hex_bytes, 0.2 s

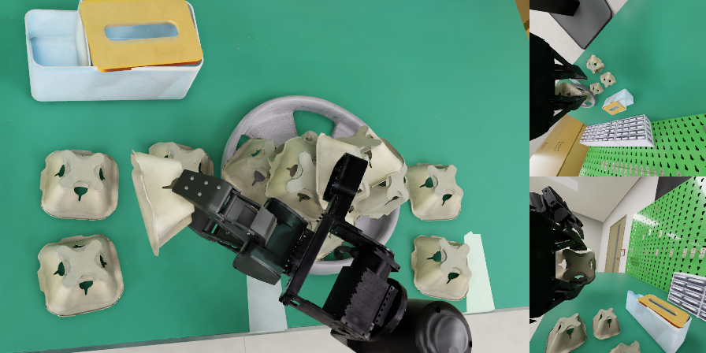R 131 638 288, -89 11 44, 17 98 10, 60. L -103 555 238, 33 77 54, 30 -63 71, 32. Camera 887, 30 85 43, 94 -33 0

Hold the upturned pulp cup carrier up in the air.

81074E876ABF862A958BA79782A8257DA7DE807B27
